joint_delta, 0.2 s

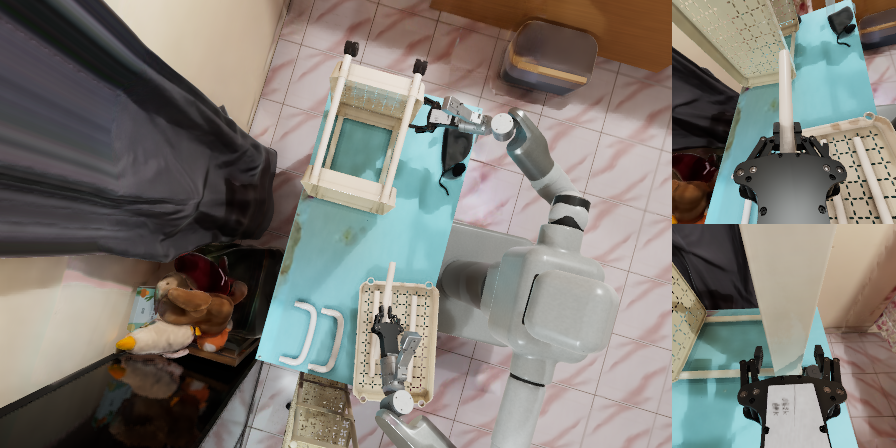R joints -21 17 41 -122 18 43 29, 410 -445 179, 93 -1 -37, -2 -100 0, 69. L joints -29 86 39 -121 -46 -1 -44, 357 141 244, 28 -83 -47, -93 -11 -36, 18. Camera 532 -1 1648, 2 -4 -100, -96 -26 -1

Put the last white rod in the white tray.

R453484555450520514527501 L577587570506488391541487
